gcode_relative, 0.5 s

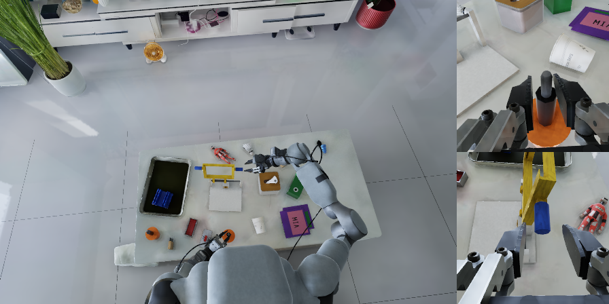R 531 -85 266, 12 70 -71, 99 -12 5, 38. L 224 28 149, 58 -65 -50, -75 -67 0, 20. Camera 69 29 1474, 42 -2 -91, -7 -100 -1

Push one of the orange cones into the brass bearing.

T1 G91 G1 X-26.0 Y0.2 Z-2.5 A4.6 B0.7 C-1.5 S38.1
T2 G91 G1 X1.0 Y0.5 Z28.4 A-0.2 B0.1 C0.2 S0.0
